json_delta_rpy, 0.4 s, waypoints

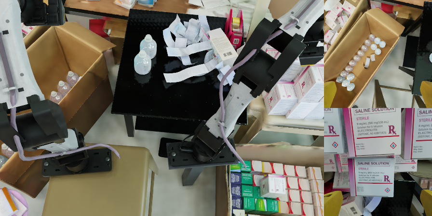R 221 -464 222, -6 -16 -99, -99 10 4, 86. L 279 231 320, 48 1 -88, 0 -100 -1, 94. Camera -248 -9 895, 42 -7 -91, -9 -100 4

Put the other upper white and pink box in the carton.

{"right": {"position": {"x": 12.9, "y": -1.3, "z": 3.4}, "rotation": {"roll": -2.1, "pitch": 0.7, "yaw": -0.5}, "grip": 0.92}, "left": {"position": {"x": 0.0, "y": 0.0, "z": 0.1}}}
